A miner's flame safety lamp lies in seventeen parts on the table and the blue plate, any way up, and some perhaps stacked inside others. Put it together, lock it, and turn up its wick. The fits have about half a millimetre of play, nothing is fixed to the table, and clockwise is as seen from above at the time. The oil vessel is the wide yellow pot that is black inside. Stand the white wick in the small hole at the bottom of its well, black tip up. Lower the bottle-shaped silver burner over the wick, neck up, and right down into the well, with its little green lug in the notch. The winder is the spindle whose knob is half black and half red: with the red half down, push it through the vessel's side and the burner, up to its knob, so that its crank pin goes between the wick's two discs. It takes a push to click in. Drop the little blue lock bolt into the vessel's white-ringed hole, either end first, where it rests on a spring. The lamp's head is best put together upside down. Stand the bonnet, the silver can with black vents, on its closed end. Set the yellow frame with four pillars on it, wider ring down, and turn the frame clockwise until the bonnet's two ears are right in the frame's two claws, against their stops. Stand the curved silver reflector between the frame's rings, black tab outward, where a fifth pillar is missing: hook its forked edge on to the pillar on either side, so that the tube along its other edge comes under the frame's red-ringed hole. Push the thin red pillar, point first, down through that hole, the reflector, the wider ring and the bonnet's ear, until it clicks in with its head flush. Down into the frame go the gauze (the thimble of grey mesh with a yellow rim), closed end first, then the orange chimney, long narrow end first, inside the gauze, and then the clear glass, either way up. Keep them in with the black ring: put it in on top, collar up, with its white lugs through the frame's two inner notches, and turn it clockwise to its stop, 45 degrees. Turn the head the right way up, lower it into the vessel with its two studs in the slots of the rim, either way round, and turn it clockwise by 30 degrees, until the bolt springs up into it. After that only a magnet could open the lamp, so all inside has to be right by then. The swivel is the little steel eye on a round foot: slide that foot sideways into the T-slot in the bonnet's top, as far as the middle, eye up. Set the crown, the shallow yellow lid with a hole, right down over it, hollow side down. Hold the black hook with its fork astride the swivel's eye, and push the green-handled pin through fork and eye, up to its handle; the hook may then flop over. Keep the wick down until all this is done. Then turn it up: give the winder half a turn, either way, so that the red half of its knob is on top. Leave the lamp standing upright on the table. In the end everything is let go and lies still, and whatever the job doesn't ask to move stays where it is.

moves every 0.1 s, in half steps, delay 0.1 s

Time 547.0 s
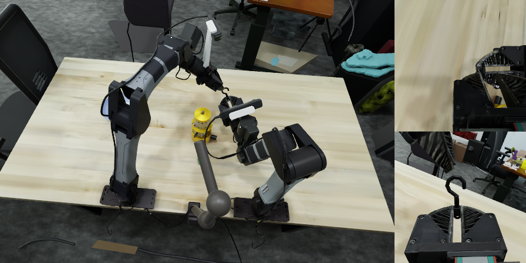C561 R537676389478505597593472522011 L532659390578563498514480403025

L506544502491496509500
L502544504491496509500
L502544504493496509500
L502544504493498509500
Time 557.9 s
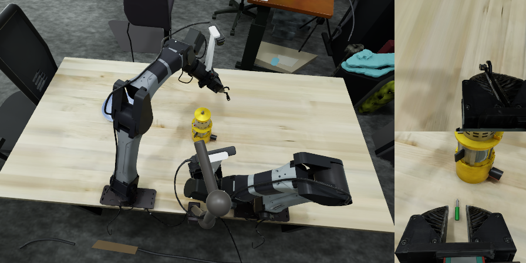C561 R510699332478549584597499525028 L533665390576565497516477404006

R507522516
R505522514
R507518510
R510514505
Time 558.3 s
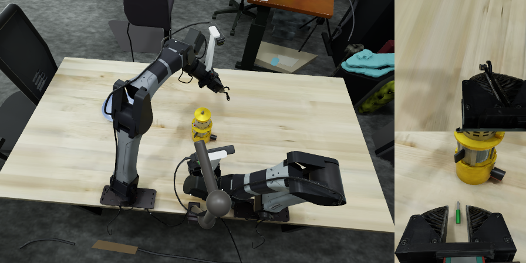C561 R509701334479549584597500524028 L533665390576565497516477404006

R510510505
R510510505
R510508505
R510508505
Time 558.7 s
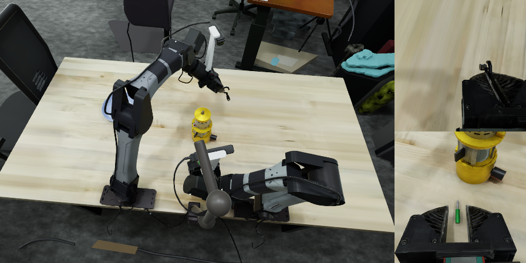C561 R510702334479550584597499525028 L533665390576565497516477404006

R506508504
R504506502
hold
hold
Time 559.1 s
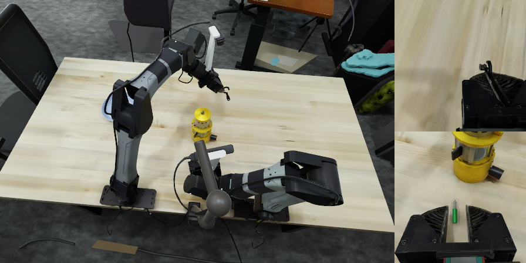C561 R511703335481550584597497524028 L533665390576565497516477404006

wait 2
R496516496500500504500
R491530493498500506500
R495536490496500504500
R497532492
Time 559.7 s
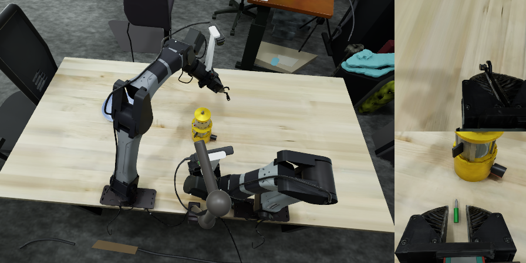C561 R510706335480550584597499524028 L533665390576565497516477404006

R496526494
R498524494
R498518494
R498514494
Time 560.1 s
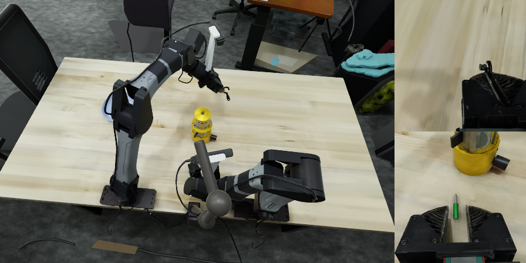C561 R510710335480551584597500523028 L533665390576565497516477404006

R496514494
R498518494
R498518494
R498512494
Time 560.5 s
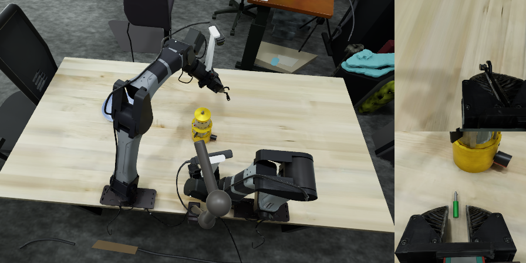C561 R510713335480551584597500523028 L533665390576565497516477404006

R498506494
R496502494
R496502494
R496502494
R496502494
R496502494
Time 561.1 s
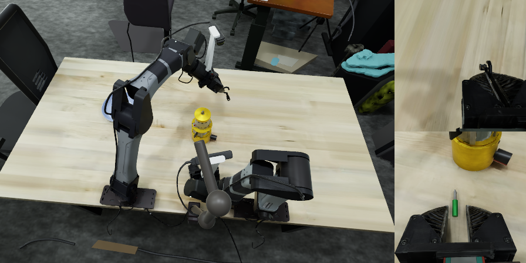C561 R510713335480550584597500523028 L533665390576565497516477404006

R496502494
R496502494
R498502496
R498502498
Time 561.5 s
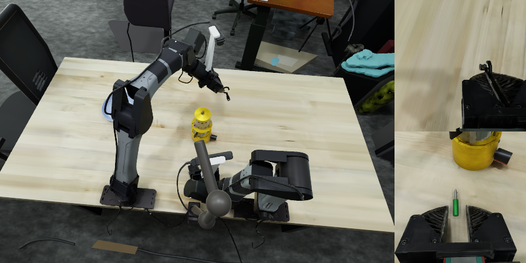C561 R510713334480550584597501523028 L533665390576565497516477404006

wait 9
R498502498500500498495
R498502498500500498495
R498502498500500500490
R496500498500500500490
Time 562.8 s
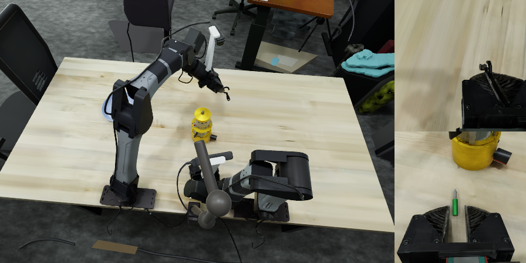C561 R510713334480550584597501522023 L533665390576565497516477404006

R496500498500500500490
R496500498498500500492
R496500500498500502493
R498500500500500502495
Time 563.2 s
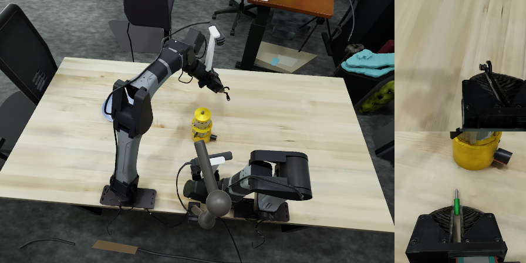C561 R510713334480550584597500523009 L533665390576565497516477404006

R500500500500500500495
R500500500500500500495
R486482507501502508495 L498486494502500500500
R475464514503504516505 L495472490506500498500
R479442518503502514500 L478458472508490505500
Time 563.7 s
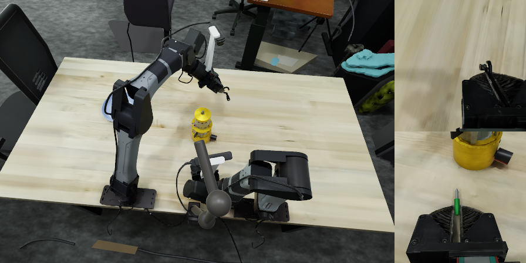C561 R509713334480550584597501523008 L533665390576565496516476404006

R493422519505502512500 L461444455511480511500
R504416524509504509500 L461434457513476513500
R520422529512500505500 L459428457515472515500
R538434531512496497500 L452442453511468519500
